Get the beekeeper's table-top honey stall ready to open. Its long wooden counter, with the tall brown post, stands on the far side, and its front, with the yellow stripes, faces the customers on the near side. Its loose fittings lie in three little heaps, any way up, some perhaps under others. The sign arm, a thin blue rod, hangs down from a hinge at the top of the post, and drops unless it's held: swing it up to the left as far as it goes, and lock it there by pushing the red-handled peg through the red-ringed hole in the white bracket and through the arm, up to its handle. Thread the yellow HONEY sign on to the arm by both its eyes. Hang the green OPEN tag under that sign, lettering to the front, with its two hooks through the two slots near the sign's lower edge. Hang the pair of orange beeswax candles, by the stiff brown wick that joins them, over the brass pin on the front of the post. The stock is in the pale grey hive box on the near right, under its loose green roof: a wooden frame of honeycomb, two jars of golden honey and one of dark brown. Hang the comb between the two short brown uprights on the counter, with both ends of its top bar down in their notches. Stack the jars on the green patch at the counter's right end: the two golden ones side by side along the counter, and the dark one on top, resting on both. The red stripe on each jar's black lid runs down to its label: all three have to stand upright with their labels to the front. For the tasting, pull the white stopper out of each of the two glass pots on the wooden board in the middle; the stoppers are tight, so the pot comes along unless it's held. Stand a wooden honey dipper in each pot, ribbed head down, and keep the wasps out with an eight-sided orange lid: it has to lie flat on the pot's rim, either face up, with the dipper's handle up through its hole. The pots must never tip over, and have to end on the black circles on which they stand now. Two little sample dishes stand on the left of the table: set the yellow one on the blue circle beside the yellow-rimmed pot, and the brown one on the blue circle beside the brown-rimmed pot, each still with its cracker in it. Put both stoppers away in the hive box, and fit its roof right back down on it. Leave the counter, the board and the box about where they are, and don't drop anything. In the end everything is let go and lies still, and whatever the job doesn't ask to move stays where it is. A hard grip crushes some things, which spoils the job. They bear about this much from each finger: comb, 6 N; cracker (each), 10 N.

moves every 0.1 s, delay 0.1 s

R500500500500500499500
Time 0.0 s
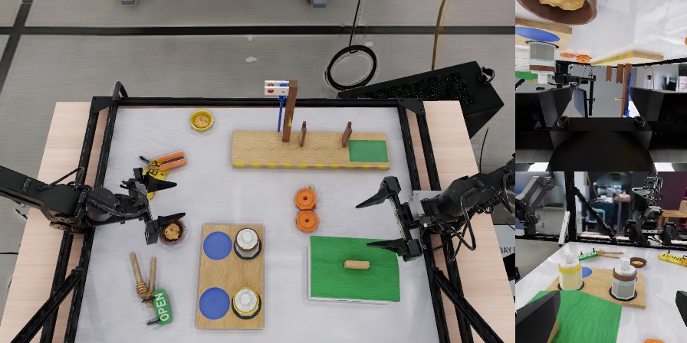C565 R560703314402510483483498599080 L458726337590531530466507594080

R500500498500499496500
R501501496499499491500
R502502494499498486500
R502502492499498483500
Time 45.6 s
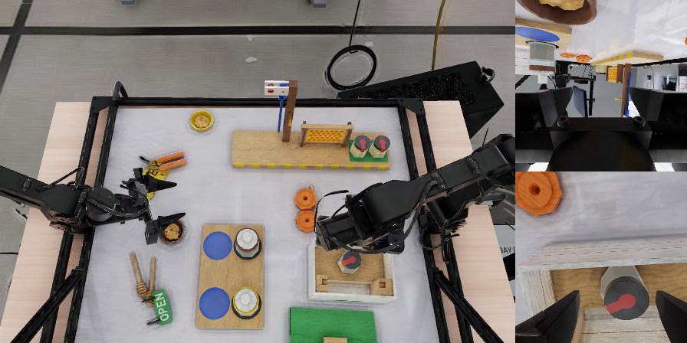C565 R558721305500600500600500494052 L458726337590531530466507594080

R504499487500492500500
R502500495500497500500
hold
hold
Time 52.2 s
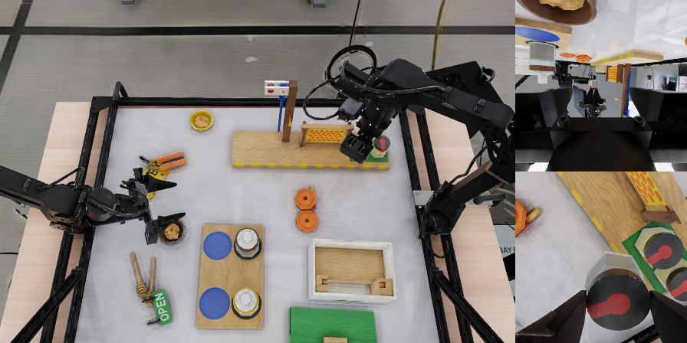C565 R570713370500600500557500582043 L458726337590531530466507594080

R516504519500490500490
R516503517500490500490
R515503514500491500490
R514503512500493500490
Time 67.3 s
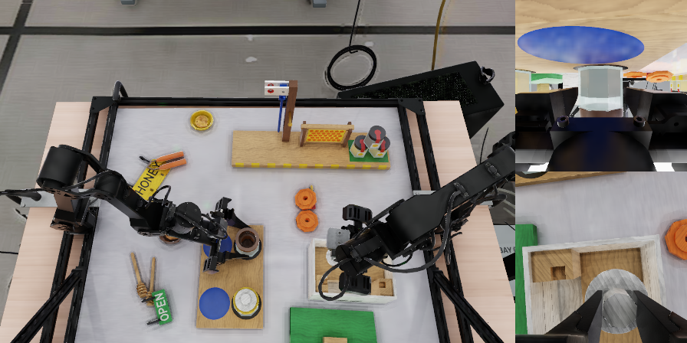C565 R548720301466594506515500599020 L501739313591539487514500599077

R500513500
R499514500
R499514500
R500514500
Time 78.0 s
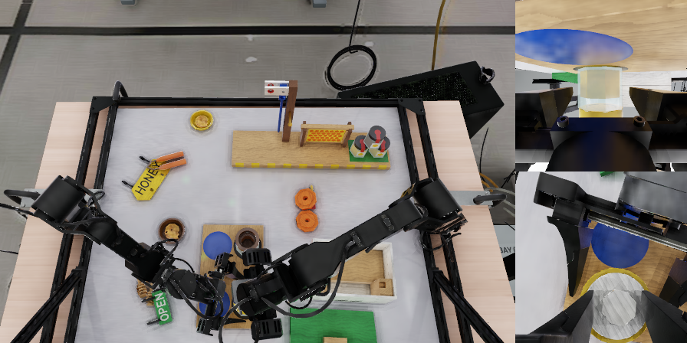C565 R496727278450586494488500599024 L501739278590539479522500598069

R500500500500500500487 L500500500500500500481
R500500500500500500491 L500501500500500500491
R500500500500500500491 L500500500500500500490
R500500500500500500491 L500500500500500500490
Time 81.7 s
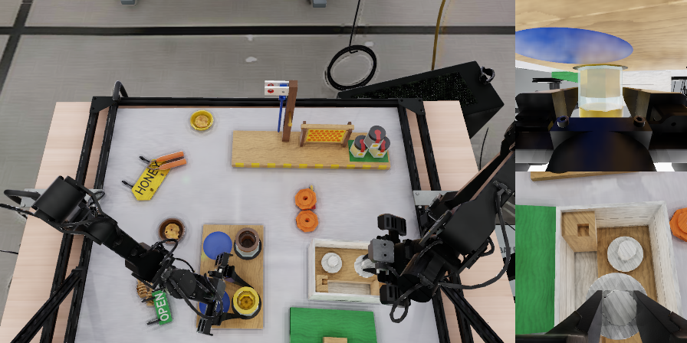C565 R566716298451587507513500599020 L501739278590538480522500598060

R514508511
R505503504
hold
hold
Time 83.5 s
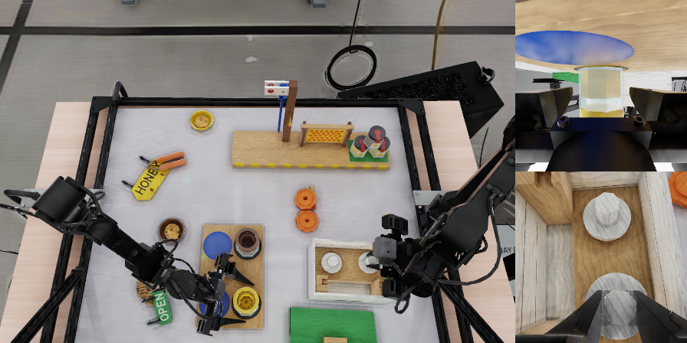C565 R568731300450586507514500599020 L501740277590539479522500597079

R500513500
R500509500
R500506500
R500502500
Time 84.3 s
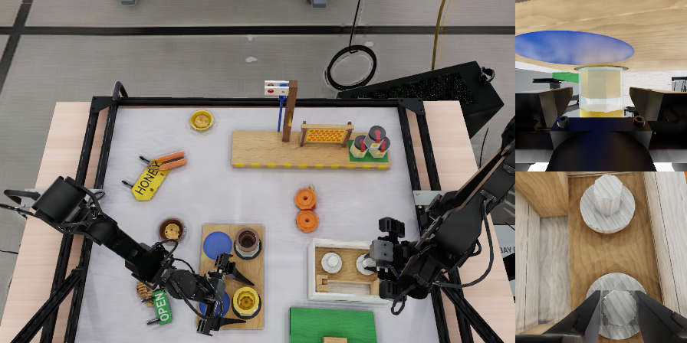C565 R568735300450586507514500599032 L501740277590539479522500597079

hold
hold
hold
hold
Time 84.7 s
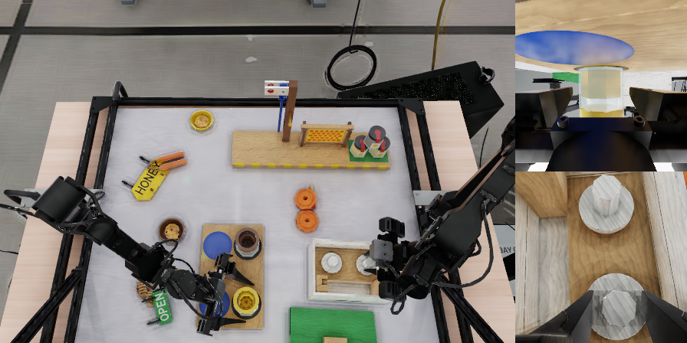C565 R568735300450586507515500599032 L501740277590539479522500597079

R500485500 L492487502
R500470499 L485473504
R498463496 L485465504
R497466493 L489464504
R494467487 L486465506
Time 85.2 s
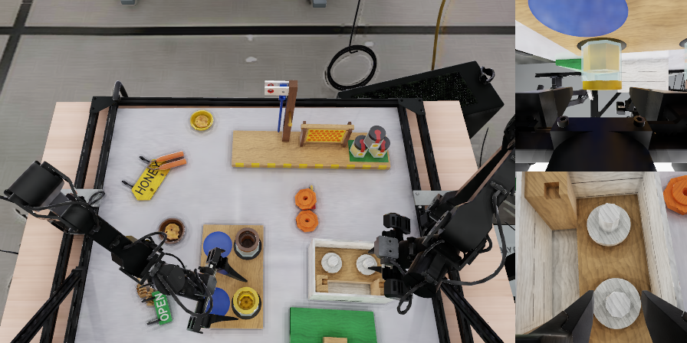C565 R567722299450586507514500599032 L496727279590539479523500597079

R492469484 L481467507
R491470481 L478469508
R491470481 L478469508
R491470482 L478469509
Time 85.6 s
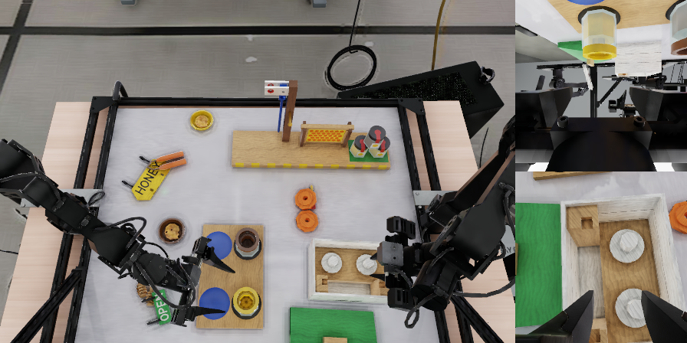C565 R564708290450587507514500599032 L487712282590538479523500597079

R491470482 L478469509
R491470482 L478469509
R491469481 L478469508
R495481489 L487480505500500501460
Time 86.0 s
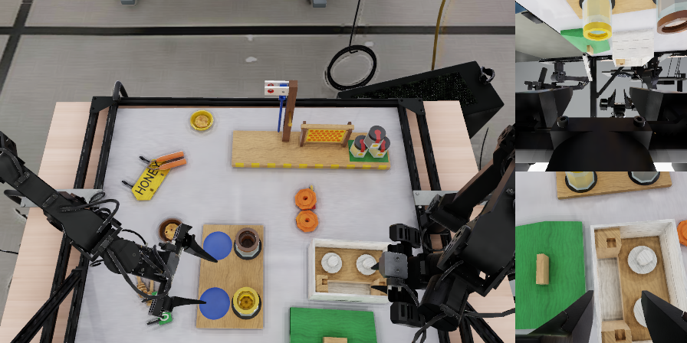C565 R560696283450587507514500599032 L479700284590539479523500597073

R498492497 L496491502500500501460
L500499500500500500460
L500499500500500500477
L499500500500500500489
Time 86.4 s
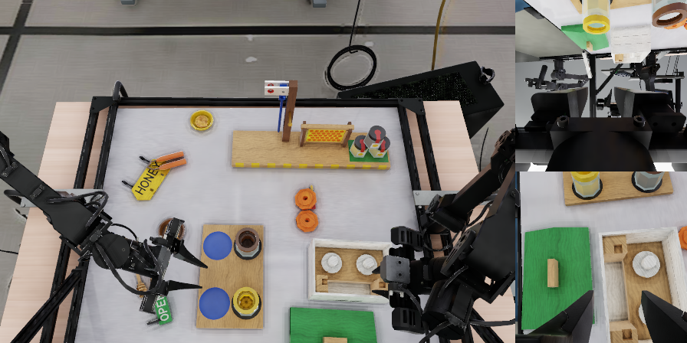C565 R560695283450587507514500599032 L478699285590539479522500597027

hold
hold
hold
hold
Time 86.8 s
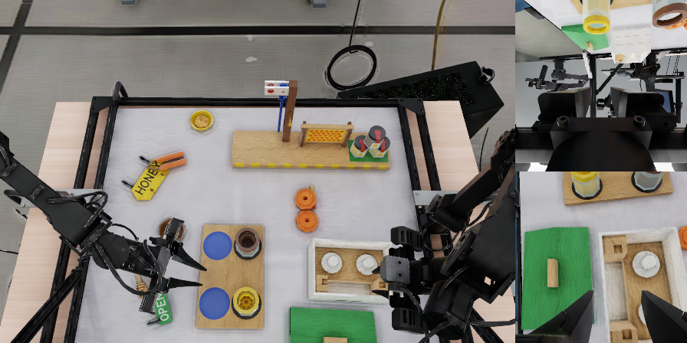C565 R560695283450587507514500599032 L478699285590539479523500597025

hold
R498504496
R493514484500498497500
R487529471499497493500
R482543461499497490500
R480552459499496488500
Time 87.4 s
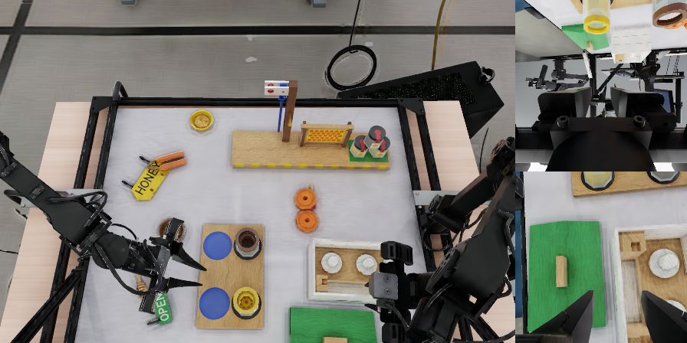C565 R556706273458590506512499599032 L478699285590539479523500597025

R481556460499496488500
R484556465498497489500
R488547473498498491500
R493530484499498494500
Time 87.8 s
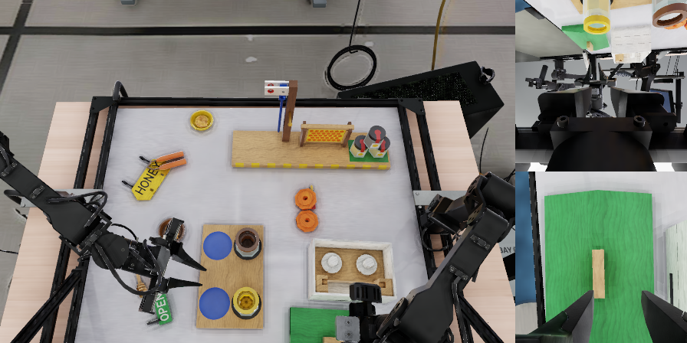C565 R549729259473596503507499600032 L478699285590539479523500597025

R497511494
hold
hold
hold
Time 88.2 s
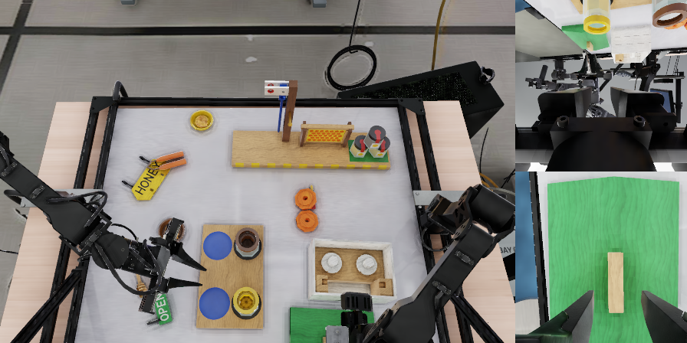C565 R549731258474597502507499600032 L478699285590539479523500597025

hold
R499505500
R498510500
R498513501
R497513501
R497513501
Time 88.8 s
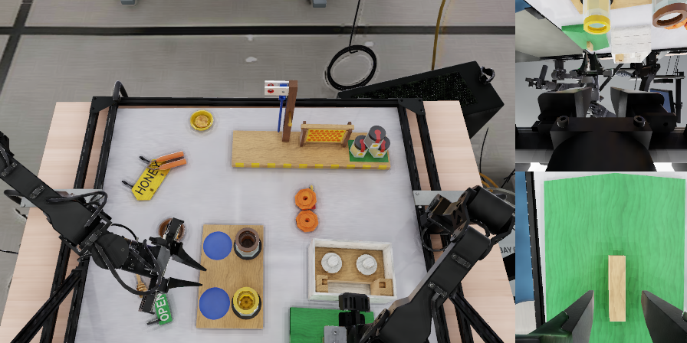C565 R548735258474597502507499600032 L478699285590539479523500597025

R497513500
R497513501
R496512501
R498507501
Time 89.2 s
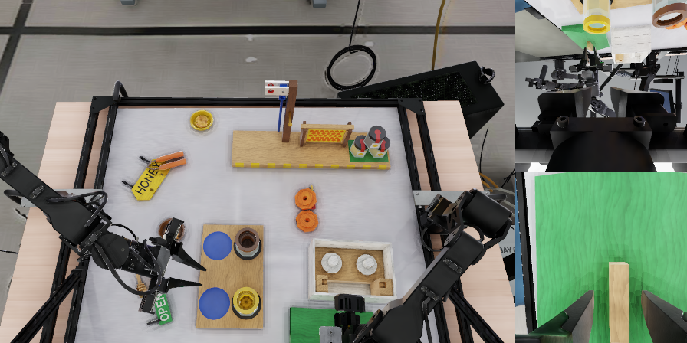C565 R546740258474597502507499600032 L478699285590539479523500597025

R500503500
R500500500500500500474
R500501501500500500474
R500500500500500500485
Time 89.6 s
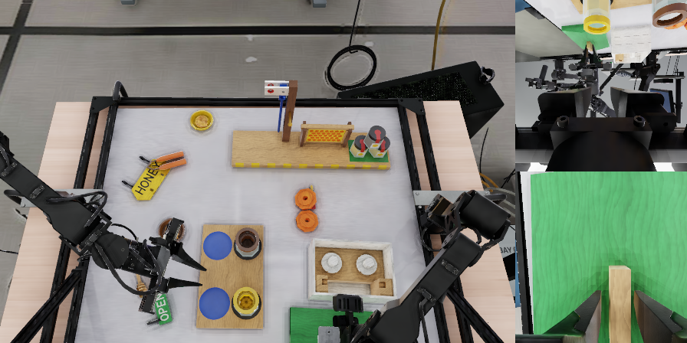C565 R546741258474597502506500600012 L478699285590539479523500597025

R501501500500500500495
R499500500500500501495
R500500501500500500495
R500494500
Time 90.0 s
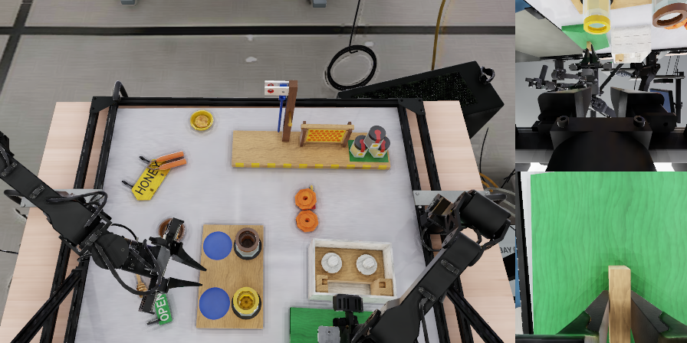C565 R546741258474597502506500600012 L478699285590539479523500597025

R500488500
R506473500
R512460500
R522453500
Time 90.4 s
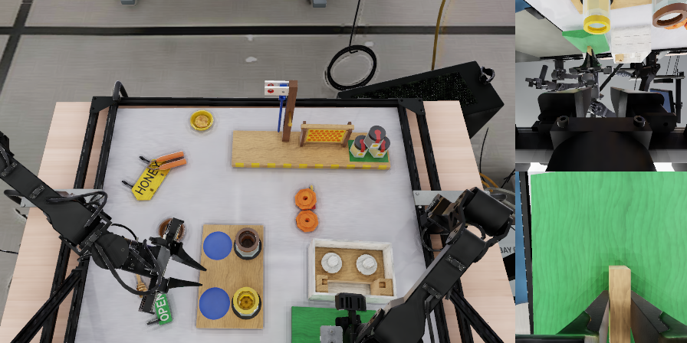C565 R549732258475597502506499600012 L478699285590539479523500597025

R528454502
R526461501
R521469501
R510483500
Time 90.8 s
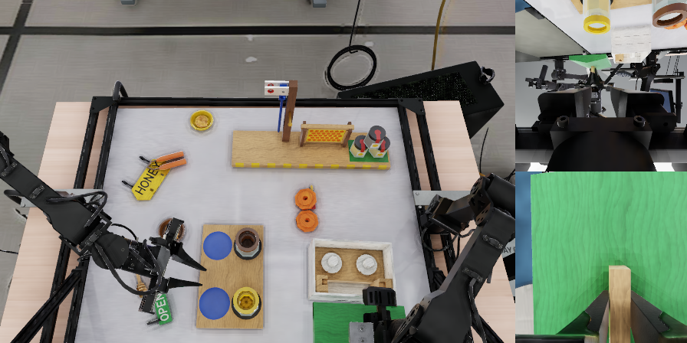C565 R559716259475597502506499600012 L478699285590539479523500597025

R503494500
hold
hold
hold
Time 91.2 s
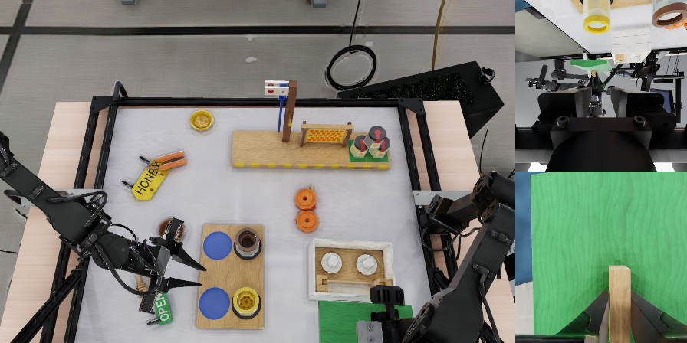C565 R560715259474597502506499600012 L478699285590539479523500597025

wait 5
R497499509
R493498532
R490498558
R493500573
R500504575
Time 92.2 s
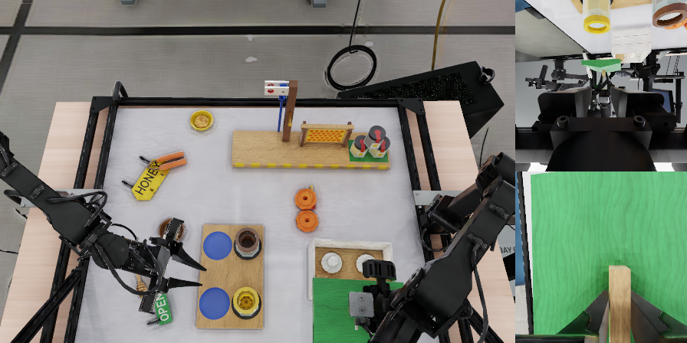C565 R556714278474597502507500600012 L478699285590539479523500597025

R506508563501500500490
R507507540
R504503515
R501500502
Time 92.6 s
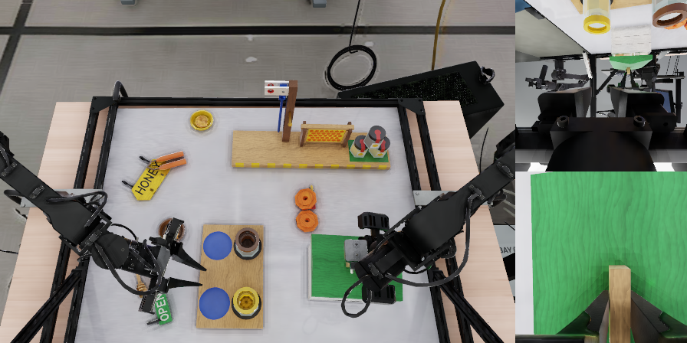C565 R558716296474597503507499600012 L478699285590539479523500597025

hold
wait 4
R499501500
R500503501
R500505500
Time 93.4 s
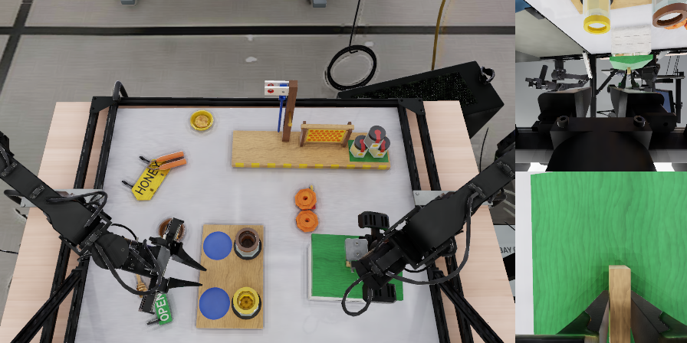C565 R558717296474597502506499600012 L478699285590539479523500597025

R500505500
R500504500
R500505500
R500505500
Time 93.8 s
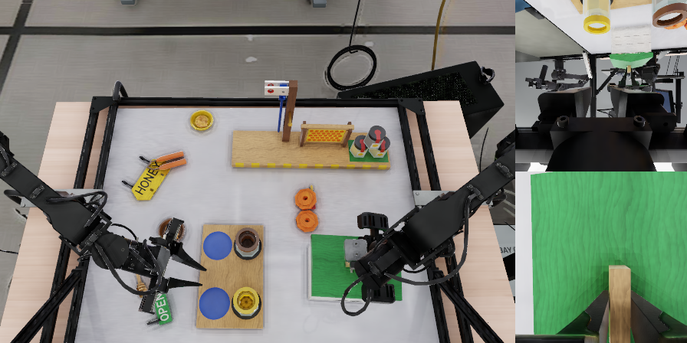C565 R558719296474596502506499600012 L478699285590539479523500597025

R500505500
R500505500
R500505500
R500504500
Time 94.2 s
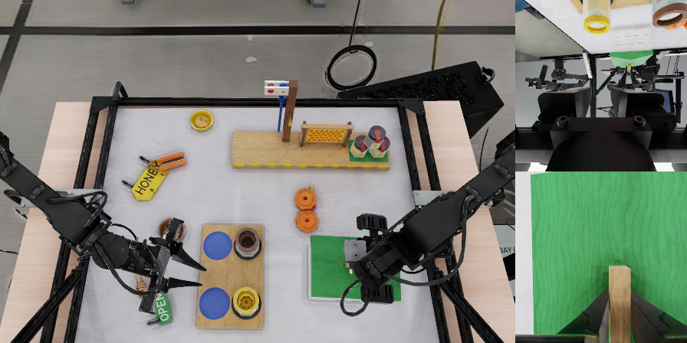C565 R558720296474596502506499600012 L478699285590539479523500597025

R500504500
R500503500
hold
hold
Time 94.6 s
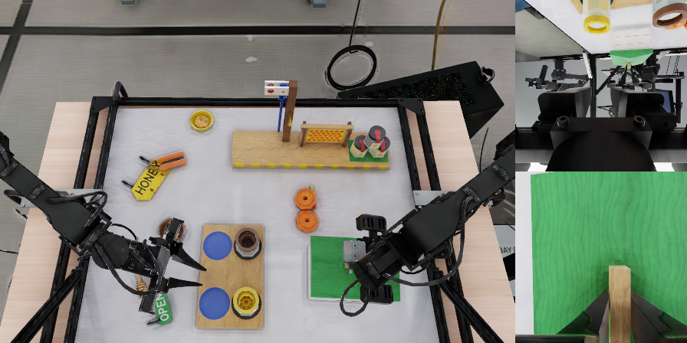C565 R558721296474597502507500600012 L478699285590539479523500597025

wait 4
R500500500
hold
hold
R500500500500500500514
R500500500500500500510
R500500500500500500508
hold
hold
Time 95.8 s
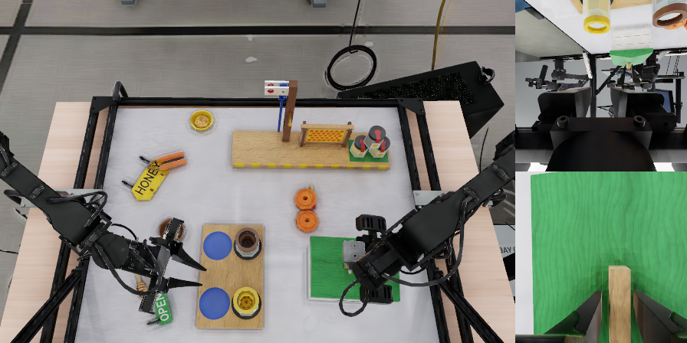C565 R558721296474596502506500600021 L478699285590539479523500597025

hold
R499482503
R498465507
R494456517
R492457526
R494473517500500500540
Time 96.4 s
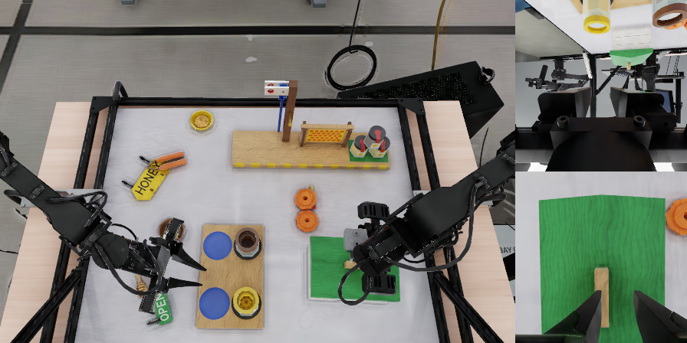C565 R555705303474596502506500600027 L478699285590539479523500597025

R499489505500500500540
R500499499500500500534
R500500500500500500515
R500500500500500500505
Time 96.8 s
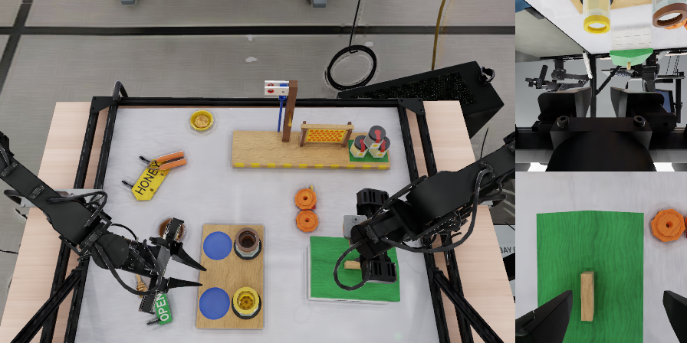C565 R555703303474596502506500600067 L478699285590539479523500597025

hold
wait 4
L499503501502501501500
L496511503506504504500
L490522505512508507500
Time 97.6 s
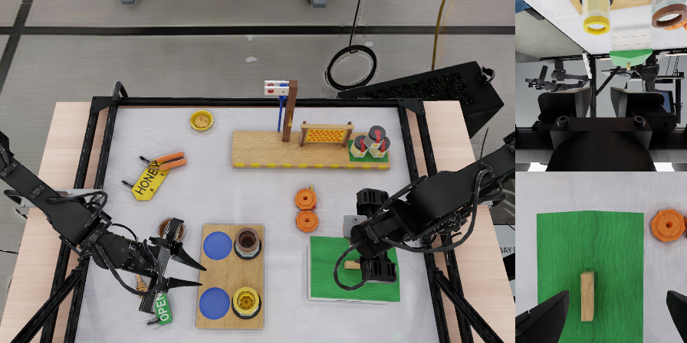C565 R555703303474596502506500600067 L478700285589541479524498597025

R500500500 L483534508518512512500
L475542511522515515500
R500500500 L468545514522518517500
L460548516521521519500
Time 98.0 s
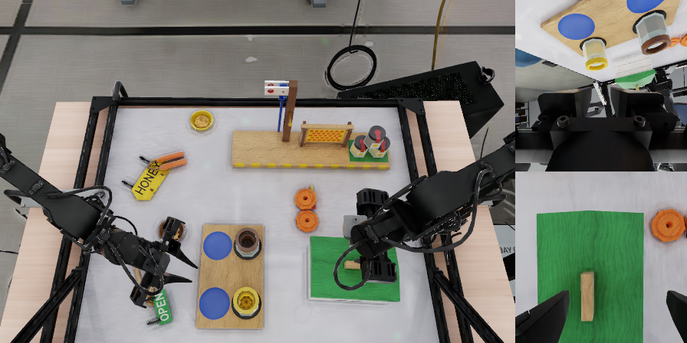C565 R555703303474596502506500600067 L466718291570567476549478584025

L454546517519523521500
L449543517516524522500
L446537516513524522500
L447529514509522521500
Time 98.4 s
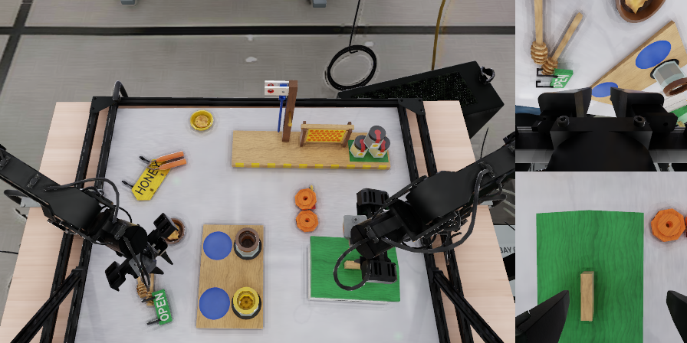C565 R555703303474596502506500600067 L444734297537589474579484559025

L451522511505519518500
L458516509502516515500
L468510506500512511500
L481505503500507507500
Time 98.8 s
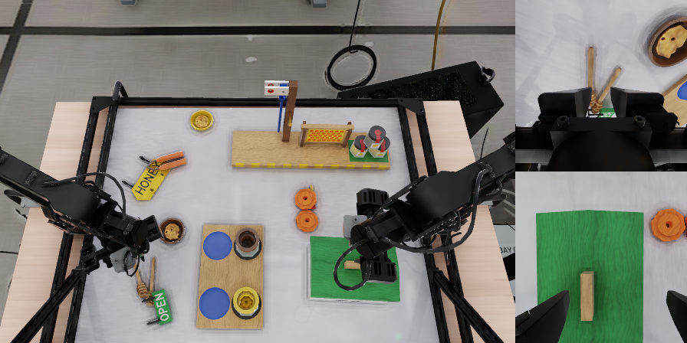C565 R555703303474596502506500600067 L430739301515595471591499542025

L492502500500503503500
hold
hold
hold
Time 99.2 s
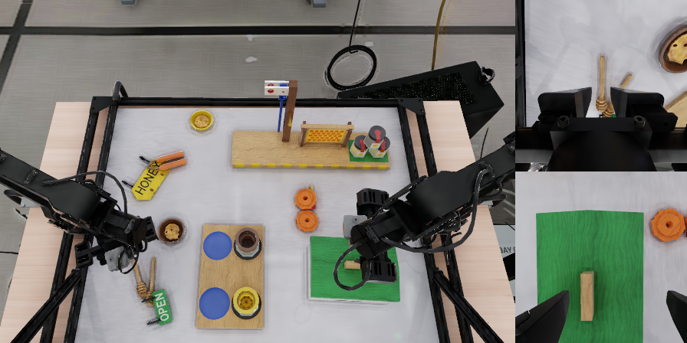C565 R555703303474596502506500600067 L428740301512595471592501540025

hold
L501504498
L501509497
L501512496
L501513496
L501512496
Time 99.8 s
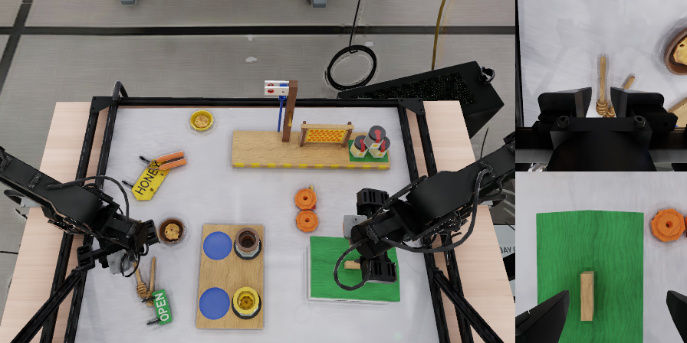C565 R555703303474596502506500600067 L428744299512595471592501540025

L502512496
L502512497
L502511497
L500507498
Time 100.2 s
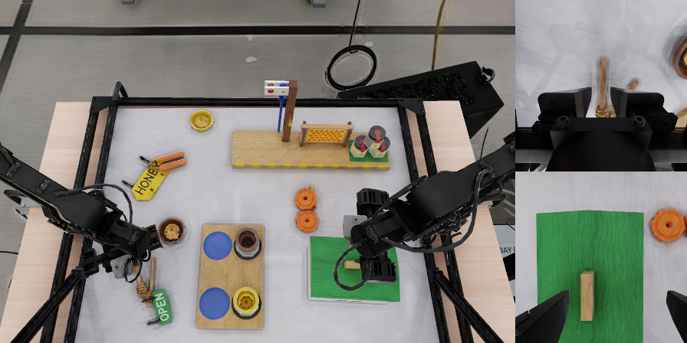C565 R555703303474596502506500600067 L429748298512595471592501540025

L500503499
L500501501500500500475
L500500501500500500475
L499500500500500500487
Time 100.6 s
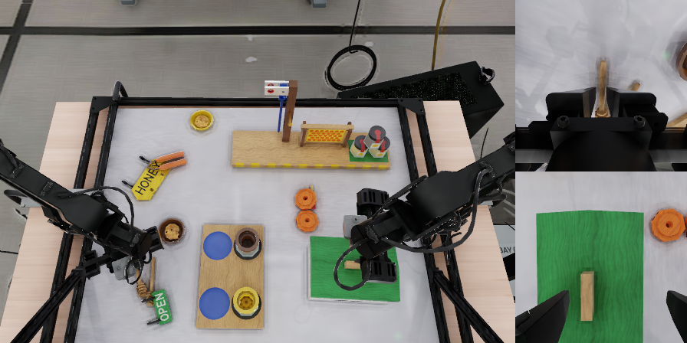C565 R555703303474596502506500600067 L429749298512595471591501541007

L500500500500500500494
L500500500500500500494
L500500500500500500494
L499494500
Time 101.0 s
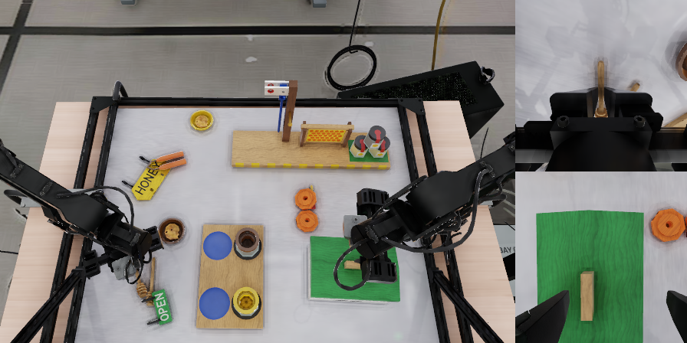C565 R555703303474596502506500600067 L429749298512595471592501540007

L500488500
L500471500
L499457500
L499458501
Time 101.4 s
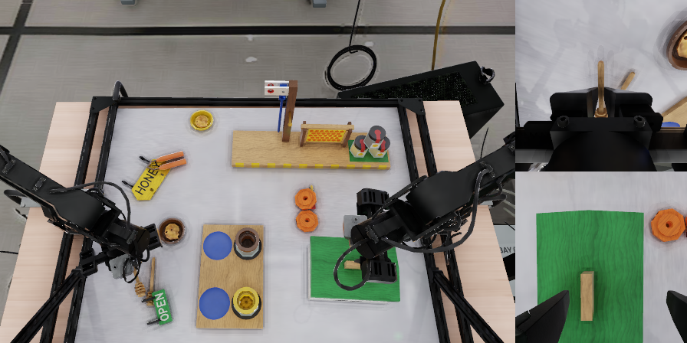C565 R555703303474596502506500600067 L429738298511595471592501540007

L498468501
L500483500
L500494500
hold
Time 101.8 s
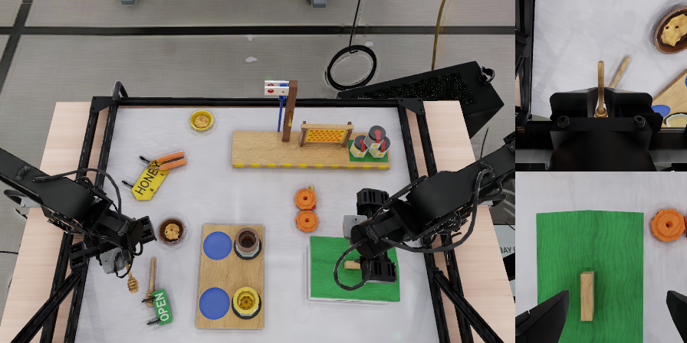C565 R555703303474596502506500600067 L429730298512595471591501540007

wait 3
L501500500501500499494
L506499503503501498494
L512498506507502497494
L518497510512503495494
L523496512516505494494
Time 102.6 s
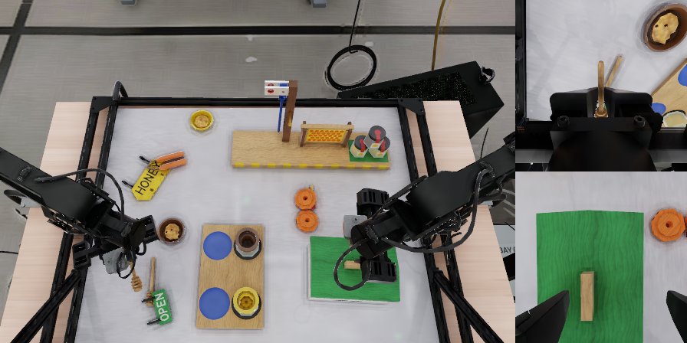C565 R555703303474596502506500600067 L434729300515597481593492536007

L528494515519506494494
L533492517521507494494
L537491518524508493494
L540489519526509493494
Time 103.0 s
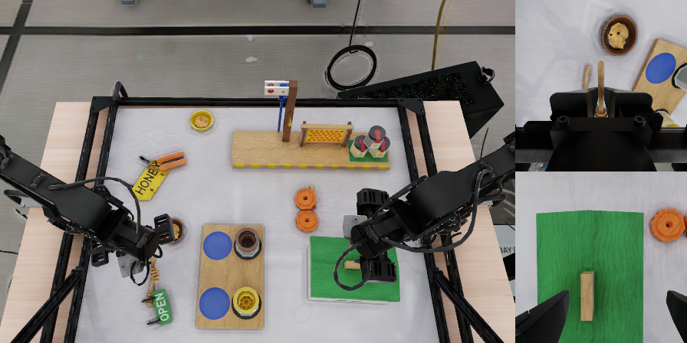C565 R555703303474596502506500600067 L448726307523597509595476521007

L543487519528510494494
L544485518530510495494
L544484516532510496494
L545482514532510497494
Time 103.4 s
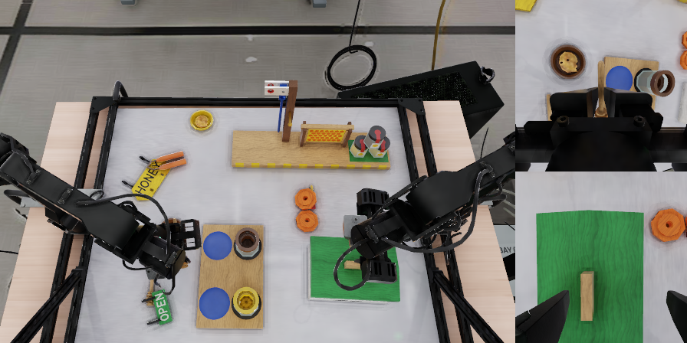C565 R555703303474596502506500600067 L463722314531587538594467497007

L544482511532510498494
L542482508532510499494
L540482505531509500494
L537482502530508501494
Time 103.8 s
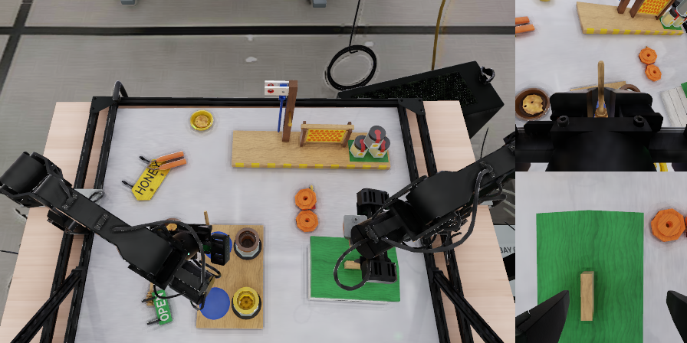C565 R555703303474596502506500600067 L483714318541560569591476467007

L533484499528507501494
L530486497526506501494
L525488495523505501494
L521490495520504501494
